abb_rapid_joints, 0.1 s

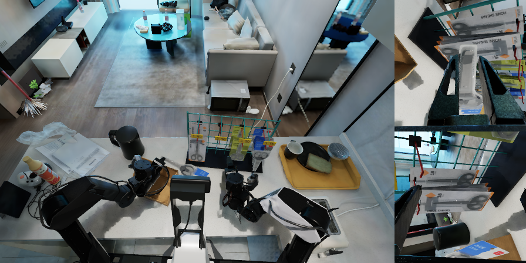R joints 47 93 -31 -54 -45 83, 364 -149 281, 92 3 -40, -38 -23 -90, 100. L joints -38 88 -33 -47 23 -67, 381 149 287, 87 -25 -42, 28 -45 85, 19. Camera -43 -19 1051, 62 2 -79, 6 -100 1
T_ROB_R: MoveAbsJ [46.7,93.0,-30.9,-53.8,-45.5,83.2], vmax, fine, tool0;
T_ROB_R: g_MoveTo 100.4;
T_ROB_L: MoveAbsJ [-38.4,88.0,-33.2,-46.5,23.5,-66.7], vmax, fine, tool0;
T_ROB_L: g_MoveTo 18.6;

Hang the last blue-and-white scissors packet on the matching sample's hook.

T_ROB_R: MoveAbsJ [50.0,93.9,-32.8,-51.3,-47.5,89.7], vmax, fine, tool0;
T_ROB_R: g_MoveTo 100.5;
T_ROB_L: MoveAbsJ [-42.4,92.4,-34.1,-50.8,27.0,-76.1], vmax, fine, tool0;
T_ROB_L: g_MoveTo 0.0;
